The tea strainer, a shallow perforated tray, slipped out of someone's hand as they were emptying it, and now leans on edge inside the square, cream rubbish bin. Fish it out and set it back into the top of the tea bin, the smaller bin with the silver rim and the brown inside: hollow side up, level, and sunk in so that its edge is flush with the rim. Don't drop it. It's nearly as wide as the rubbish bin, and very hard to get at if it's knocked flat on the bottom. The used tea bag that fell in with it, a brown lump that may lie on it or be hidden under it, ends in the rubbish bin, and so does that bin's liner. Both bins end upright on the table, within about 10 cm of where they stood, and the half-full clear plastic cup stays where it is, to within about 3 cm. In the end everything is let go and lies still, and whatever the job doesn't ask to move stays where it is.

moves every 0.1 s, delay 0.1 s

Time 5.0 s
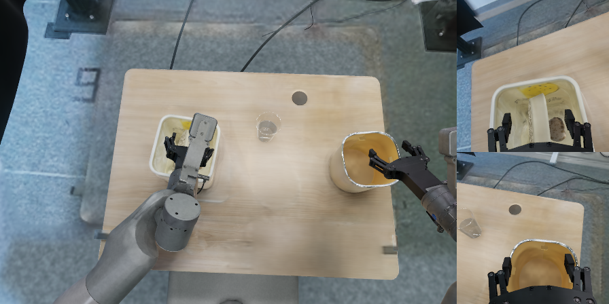C573 R589662297479559578597500526071e584654174 L481675305496566575595526482070e427651204

L501503497e499499502
L499502498e499499501
hold
hold
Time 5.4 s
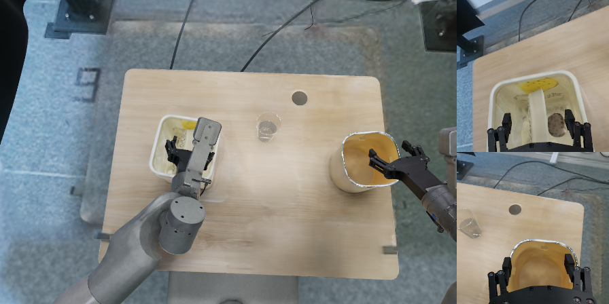C573 R589662297479559578597500526071e584654174 L481676304495566575594528482070e427651205

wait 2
L500504501499499502494
L499507502499498503494
L500510503499499503488
L498511504499499504488
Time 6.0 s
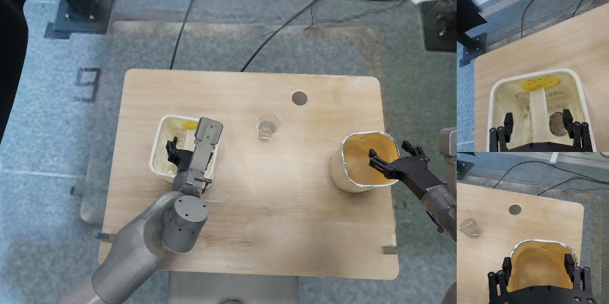C573 R589662297479559578597500526071e584654174 L481678304491567574594531483063e428651206

L498512504499499503488
L499511504499499503490
L500507503500500501493
L500505503500500501500
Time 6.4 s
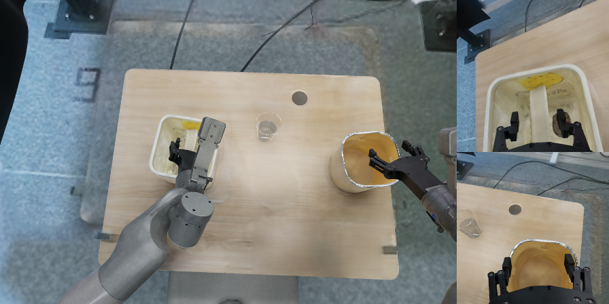C573 R589662297479559578597500526071e584654174 L480683306488567573593534484048e429651207

L498507503
L498507504
L500504502
L499503502
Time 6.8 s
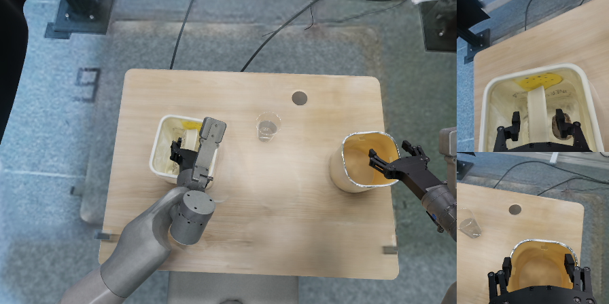C573 R589662297479559578597500526071e584654174 L480685307488567573592535484048e429651207

L499505503
L498506504
L498506503
L498503502500499501494
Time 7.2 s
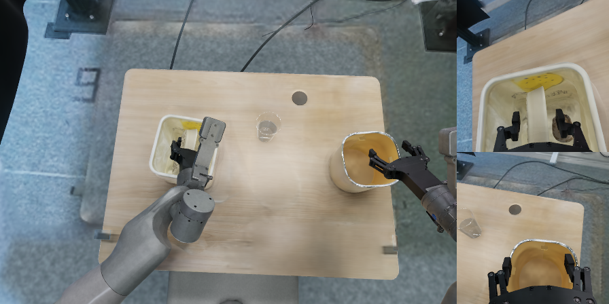C573 R589662297479559578597500526071e584654174 L479687308488567573592534484048e429650208

L499501501500500501494
L500500501500500500488
L501500501500500500488
L500499500500500500488
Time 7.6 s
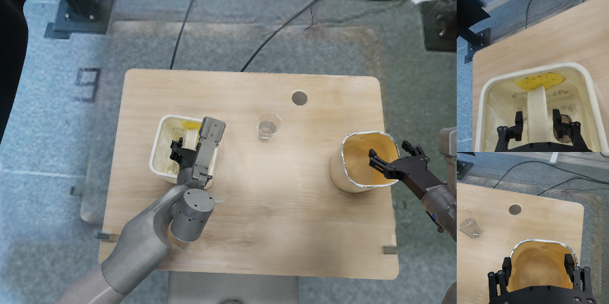C573 R589662297479559578597500526071e584654174 L479687308487567573592535484034e429650208

L500499500500500500488
L500499500500500500488
L499500501500500500488
L499500501500500500494
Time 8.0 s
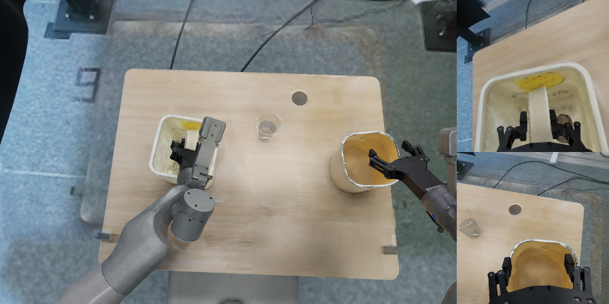C573 R589662297479559578597500526071e584654174 L479687308487567573592535484029e429650208

L500500500500500500494
L500500500500500500494
L500500500500500500504
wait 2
L500498499500507499500
L501496499500514498500
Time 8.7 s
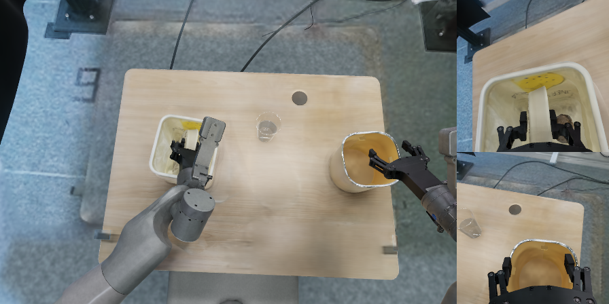C573 R589662297479559578597500526071e584654174 L480687308491568573592534480029e425648208

L498489499500516498500
L499483499499517497500
L498474499498516495500e459465510
L495467500497514493500e460461509
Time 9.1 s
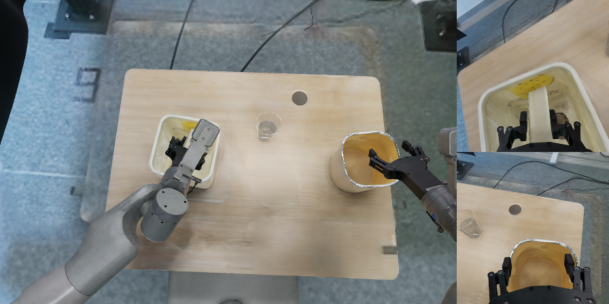C573 R589662297479559578597500526071e584654174 L480682306512570571587527458029e412640210

L495476502499508496500
L497490502
L502499499
L502500499
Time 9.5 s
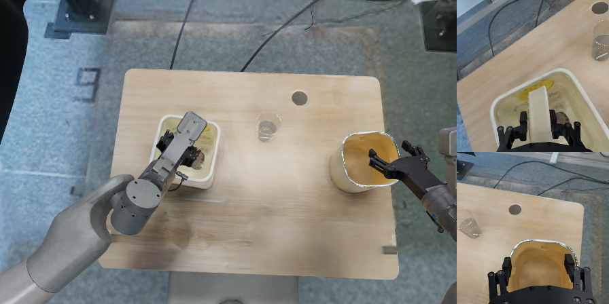C573 R589662297479559578597500526071e584654174 L479676307520570569584524452029e404632211

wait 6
L499485500499499495500
L497470500499498490500
L493461503500497489500
L495476502500498493500
R500499499500500505489 L498476502500498491500e491490498
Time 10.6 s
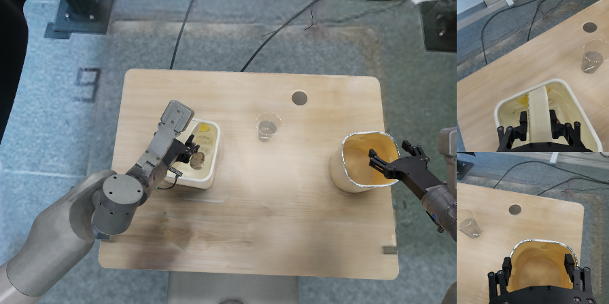C573 R589662297479559578597500526071e583654174 L478664307527567569588512454029e402630210

R500499498500500509489 L502471500498497485500e490490497
R502499499500501507492 L499472504500497489500
R501499499500501508488 L505478505500496488500
R500498499500501511489 L513479503498496484500
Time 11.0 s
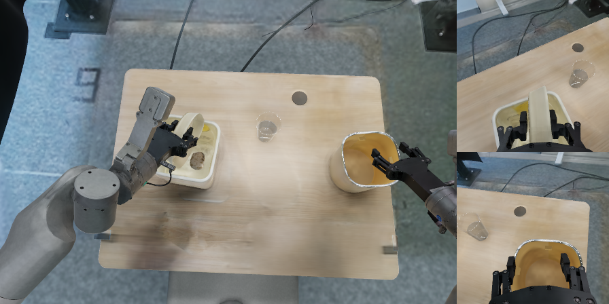C573 R589661296473556578596510526057e582655175 L480654307537563568590494457029e400629209

R502499499500502512482 L519481503498496481500
R501498499501501512487 L522486503499496481500
R500498499501501513482 L528493502498496480500
R500499500500501513488 L531497502497496480500
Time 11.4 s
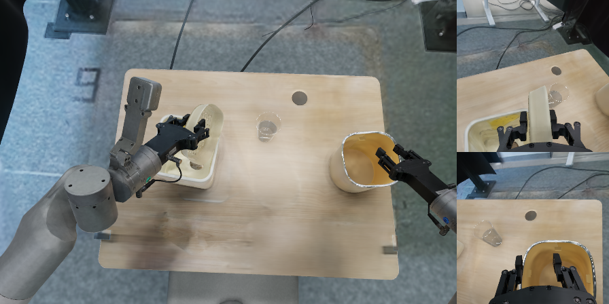C573 R589661296464550579593527525036e580655176 L490648308549552569587469462029e404634208

R499499501500501512488 L534501502497496481500
R499499502500501511494 L535503503498496483500
R499500502500501508500 L526505501498498488500
R499500503500501507500 L526507500498498489500
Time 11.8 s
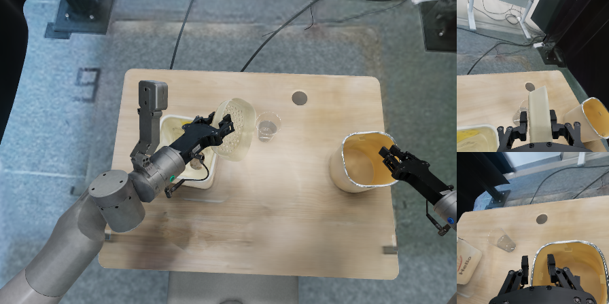C573 R589661296458545579588540524025e578656178 L503648309558541570579448466029e413641207

R497500504501500508500 L530508502498497488500
R497501505501500508500 L534510500498498488500
R495502508500501508500 L533511501498498488500
R492503511500501508500 L534512501498498488500
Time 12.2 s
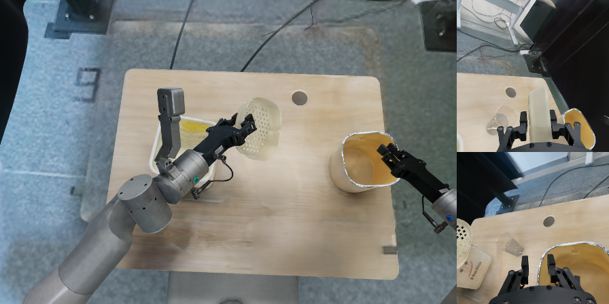C573 R587661298454540579584549523025e576656181 L515650311561532572570435470029e421647207

R491503513500501508500e497500508 L536513500498498488500
R494502509500500505500e502500503 L523509500498498492500
R493505510500500503500 L523510500498499493500
R491506515501500504500 L529511502499498491500
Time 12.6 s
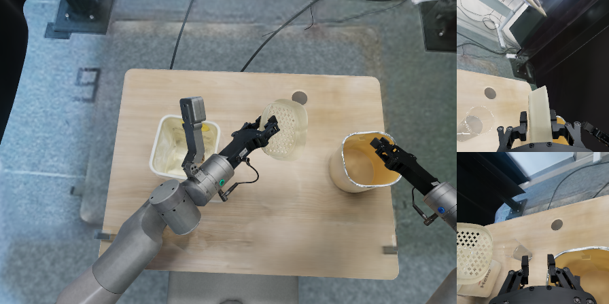C573 R585663302452537580580556523025e575657184 L526653311563525573561426473029e431652206

R487506518501500504500 L535514500498498490500
R491503513500500503500 L524511499498499494500
R492502511e502499505 L519509500499499495500
R494504510e504499504 L517507501499499495500
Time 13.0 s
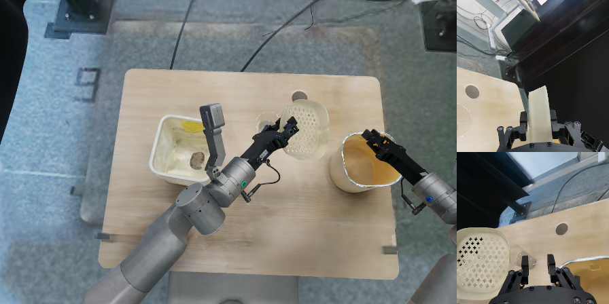C573 R581664308450534580577560523025e573657187 L537656312564519574553419475029e440654206

R494504509 L518508499499499496500
R495502507 L514507500499499497500
R496502506 L512507499499499497500
R497502505 L509505500
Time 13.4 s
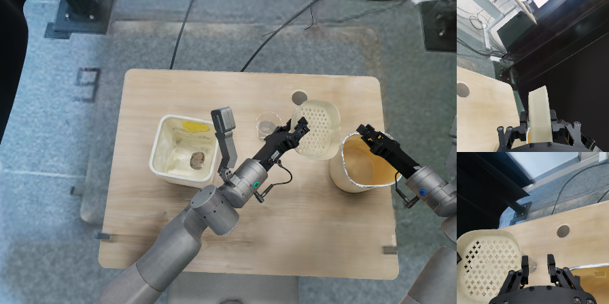C573 R579666310450534580577559523025e573656189 L543658312564516575549416476029e444655206

R497502505 L507504500500500498500
R497501504e506499499 L506503500
R497501504e507499498 L506504500500499498500e500498506
R498503502 L507503500e500498507
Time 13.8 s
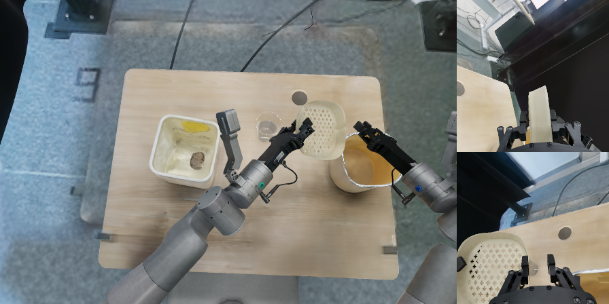C573 R578666312450534580577559523025e574656189 L546659312564514575546414477029e447655206

R498503502 L506503500500500499500
R499501502 L502502501
hold
hold
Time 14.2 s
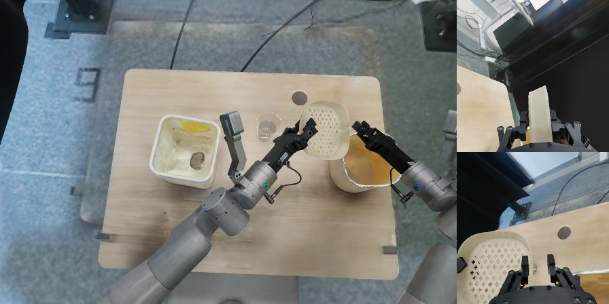C573 R577667313450534580577559523025e574656189 L547660312564513575545414477029e447655208

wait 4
R494501504502499500500
R489501507503498500500
R488501506
R491503504
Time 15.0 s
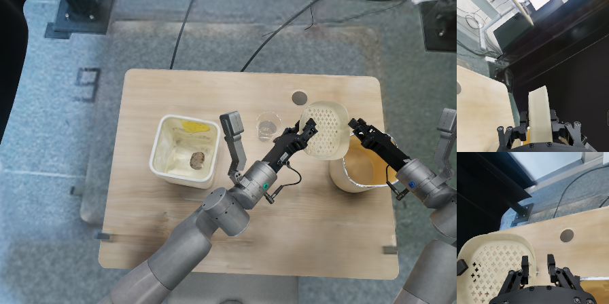C573 R574667315449532580577559526025e574656190 L547660312564513575545414477029e447655208

R493505503
R494506502e504500496
R495504502501500500500e506500495
R496507500
